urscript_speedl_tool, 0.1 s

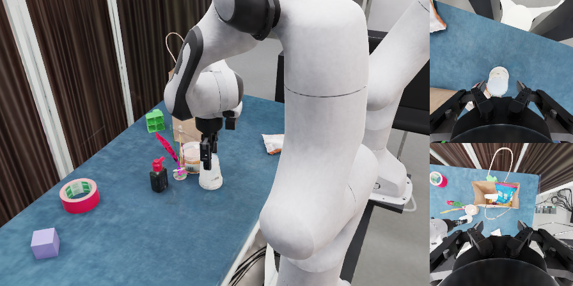R 37 377 1175, -18 98 8, 36 -1 93, 85. L -25 667 890, 1 100 -1, -20 -1 -98, 76. Camera 764, -1 57 82, 100 2 0

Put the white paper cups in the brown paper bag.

speedl(in_tool([-0.141, -0.033, 0.025, -0.02, -0.31, -0.13]), a=5) # right
rq_move(0) # right
speedl(in_tool([0.001, 0.001, 0.016, 0.00, 0.00, 0.00]), a=5) # left
rq_move(27) # left
